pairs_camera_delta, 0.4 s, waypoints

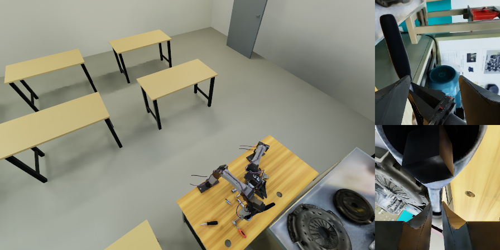R 539 648 1300, 41 79 46, -36 -32 88, 12. L 578 538 1302, 70 60 -39, -5 -50 -86, 65. Camera 1641, 0 -65 -76

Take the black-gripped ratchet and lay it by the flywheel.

R: position x=+5 y=-21 z=-18 rotation rx=-1.8 ry=+2.6 rz=-2.9 grip=-12 | L: position x=-5 y=+49 z=+14 rotation rx=+1.8 ry=-3.6 rz=+4.4 grip=-1
